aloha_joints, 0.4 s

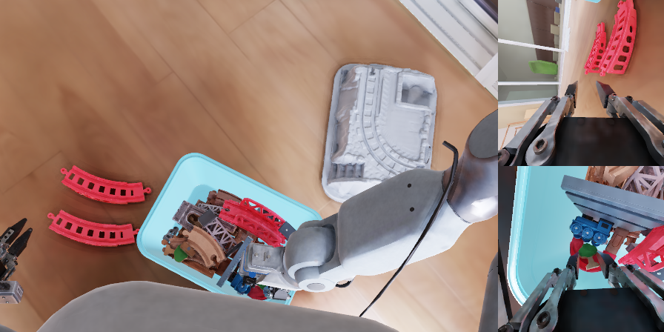R joints 8 77 -116 99 74 -24 13, 174 -21 65, -10 20 -97, 99 5 -9, 34. L joints 73 -29 52 -56 19 -12 -75, 192 458 108, 89 -28 -35, -38 -5 -92, 35. Camera 107 4 1203, 25 4 -97, 17 -99 0
[1.281, -0.510, 0.914, -0.978, 0.323, -0.205, -1.313, 0.34, 0.137, 1.344, -2.019, 1.731, 1.290, -0.423, 0.228, 0.34]

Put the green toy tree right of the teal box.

[1.391, -0.366, 0.817, -1.188, 0.337, -0.151, -1.308, 0.34, 0.164, 1.322, -2.016, 1.776, 1.292, -0.435, 0.235, 0.00]
